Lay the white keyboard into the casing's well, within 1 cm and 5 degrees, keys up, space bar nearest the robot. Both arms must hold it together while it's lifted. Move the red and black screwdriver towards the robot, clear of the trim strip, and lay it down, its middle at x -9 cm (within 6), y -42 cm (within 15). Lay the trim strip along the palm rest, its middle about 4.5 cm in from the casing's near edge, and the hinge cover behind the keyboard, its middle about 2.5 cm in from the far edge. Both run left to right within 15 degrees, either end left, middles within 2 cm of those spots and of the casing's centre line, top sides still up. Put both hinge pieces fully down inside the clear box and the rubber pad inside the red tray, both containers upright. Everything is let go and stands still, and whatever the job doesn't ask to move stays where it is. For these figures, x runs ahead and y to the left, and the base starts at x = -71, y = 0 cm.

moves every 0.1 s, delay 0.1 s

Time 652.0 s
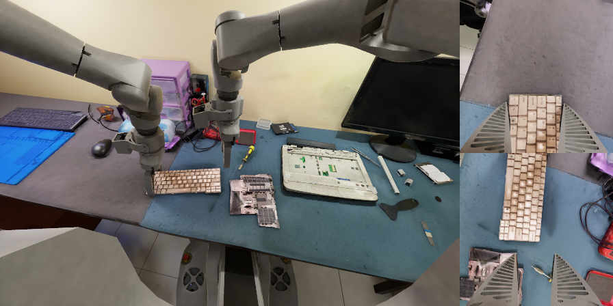C546 R492626360495600501490499599077e563524324 L428643349482598499497500600103e414493310 E500544

R471510485499504502528 L500499501500500497513
R471511484499503501519e477508498 L500498501500500493500
R474513485499503501520e478505498 L500496501501500489500
R478510490500502501512 L502495501501500488500
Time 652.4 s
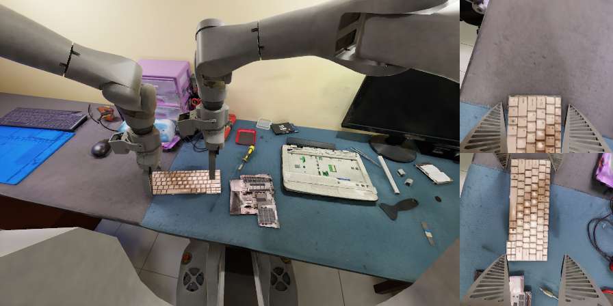C546 R480630355492600500495499600109e556529323 L428643349489599499498500600115e409492307 E500544

R483508492500502501506 L503495501501500489500
R490506493 L502496502500500493500
R493506494 L501496502500500495500
R492506496499501501500e494495499 L500497501500500495500
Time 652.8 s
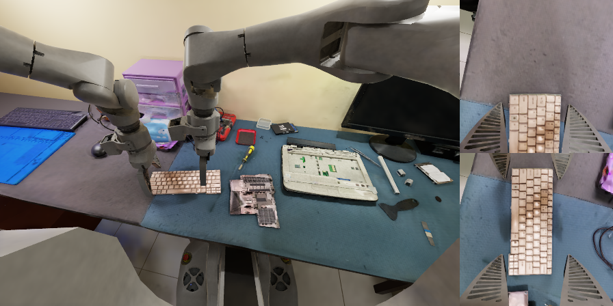C546 R475632353491600501496499600114e551530322 L428641349500600499498501600115e402492301 E500544

R492506495e494494500 L500498501501500495500
R491502501 L500498502501500495500
R493502500 L500498501500500496500
R494503498 L500498501500500497500
